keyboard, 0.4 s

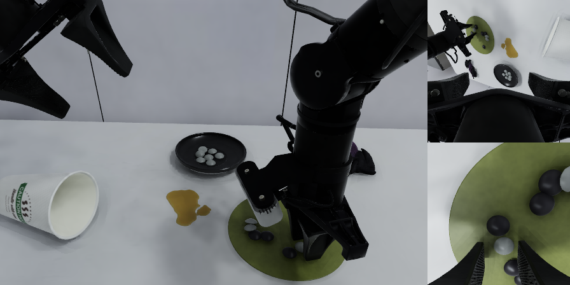R 120 322 292, 1 100 -2, -23 2 97, 27. L -136 134 340, 59 78 20, -81 55 21, 100. Camera 337, 1 52 86, 100 -1 0

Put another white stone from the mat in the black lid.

R> r1 x17
